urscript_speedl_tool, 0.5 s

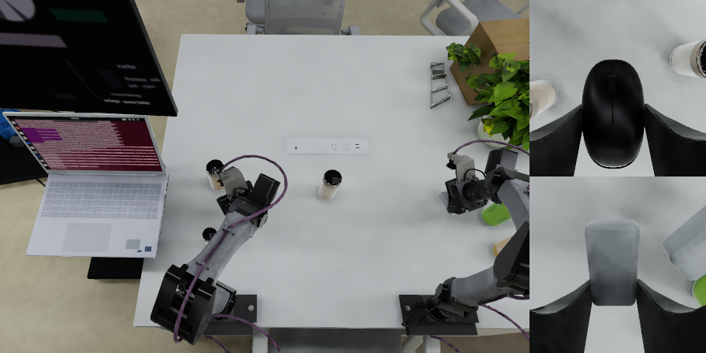R 595 979 412, -12 94 31, 94 0 34, 40. L -64 951 382, -35 77 54, 84 -1 55, 55. Camera 1064, 1 89 46, 100 -1 0

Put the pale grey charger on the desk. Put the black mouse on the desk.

speedl(in_tool([0.000, 0.000, 0.000, 0.00, 0.00, 0.00]), a=5) # right
rq_move(255) # right
speedl(in_tool([-0.086, 0.038, 0.068, -0.09, 0.00, 0.10]), a=5) # left
rq_move(215) # left
